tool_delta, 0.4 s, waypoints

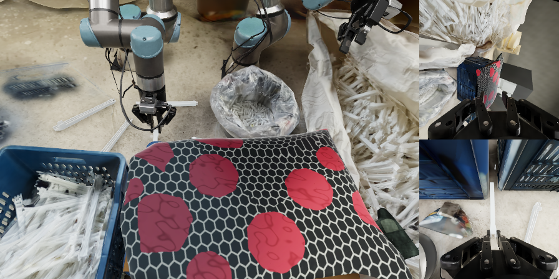R -131 729 510, -1 98 -17, -100 0 5, 18. L 379 419 569, -38 36 -85, 17 -88 -45, 49. Camera 842, 5 84 54, 100 -6 0

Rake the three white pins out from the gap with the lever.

R438499491500500500482 L500500500500500500499
